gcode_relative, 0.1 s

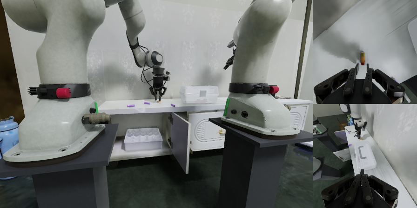R 427 -552 588, 19 59 -79, 95 -31 0, 0. L 517 -69 357, -2 1 -100, -54 -84 1, 30. Camera -405 121 498, 96 -19 -19, -19 -98 0

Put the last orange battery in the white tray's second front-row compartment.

T1 G91 G1 X0.0 Y0.0 Z0.0 A0.0 B0.0 C0.0 S0.0
T2 G91 G1 X-0.1 Y-0.3 Z-1.0 A0.0 B0.0 C0.0 S30.1
